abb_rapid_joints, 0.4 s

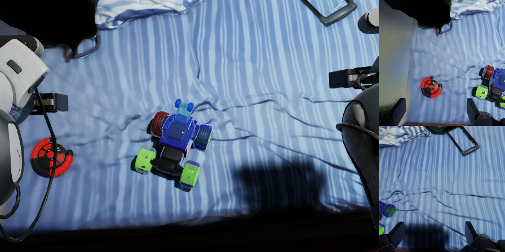R joints -5 -63 -6 -160 1 123 -10, 346 -299 376, 46 4 -89, 1 -100 -3, 90. L joints 3 -63 4 -161 3 123 5, 342 284 362, 42 1 -91, -2 -100 -2, 89. Camera -61 34 1095, 43 -3 -90, -7 -100 0
T_ROB_R: MoveAbsJ [-4.8,-62.9,-6.4,-160.3,0.9,123.2,-10.1], vmax, fine, tool0;
T_ROB_R: g_MoveTo 89.6;
T_ROB_L: MoveAbsJ [2.5,-63.3,4.0,-161.5,2.6,122.7,5.3], vmax, fine, tool0;
T_ROB_L: g_MoveTo 89.4;

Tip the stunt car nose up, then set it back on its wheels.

T_ROB_L: MoveAbsJ [-4.3,-57.1,-2.4,-162.6,-1.6,125.9,1.1], vmax, fine, tool0;
